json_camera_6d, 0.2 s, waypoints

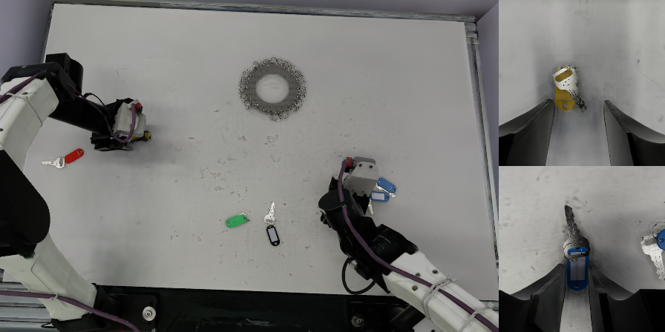R 200 83 750, 10 -43 90, 99 15 -4, 21. L -278 -69 767, 60 25 76, -10 97 -23, 51. Camera 767, 1 -22 -97
{"right": {"position": [0.200, 0.083, 0.750], "rotation": [0.122, -0.888, -0.444, 0.987, 0.154, -0.037], "gripper": 0.021}, "left": {"position": [-0.278, -0.069, 0.767], "rotation": [0.796, -0.064, -0.601, -0.099, 0.967, -0.235], "gripper": 0.051}}

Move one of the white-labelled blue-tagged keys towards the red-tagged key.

{"right": {"position": [0.200, 0.089, 0.755], "rotation": [0.127, -0.899, -0.420, 0.987, 0.155, -0.031], "gripper": 0.000}, "left": {"position": [-0.274, -0.072, 0.770], "rotation": [0.793, -0.089, -0.602, -0.069, 0.970, -0.234], "gripper": 0.052}}
